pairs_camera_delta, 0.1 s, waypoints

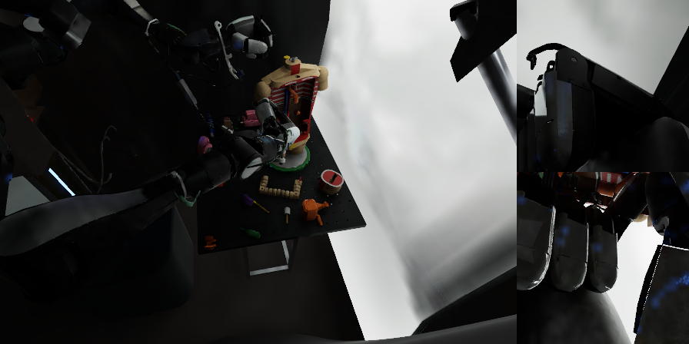R 21 -172 643, 21 -98 7, -62 -19 -76, 0, tips 52 90 69, 52 66 74, 28 80 14, 41 79 -2, 54 79 -14. L 22 -346 710, 58 21 -79, 72 -58 37, 4, tips 39 -88 70, 38 -58 71, 23 -73 15, 37 -72 0, 53 -72 -12. Camera 630, -2 -65 -76

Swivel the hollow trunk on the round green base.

R: position x=-22 y=-24 z=+25 rotation rx=-1.0 ry=+2.0 rz=+0.0 grip=-1 thumb thumb_x=+0 thumb_y=+0 thumb_z=+0 index index_x=+0 index_y=+0 index_z=+0 | L: position x=+0 y=+0 z=+0 rotation rx=-0.2 ry=+0.1 rz=+0.2 grip=+5 thumb thumb_x=+0 thumb_y=+1 thumb_z=+0 index index_x=+0 index_y=-1 index_z=+0
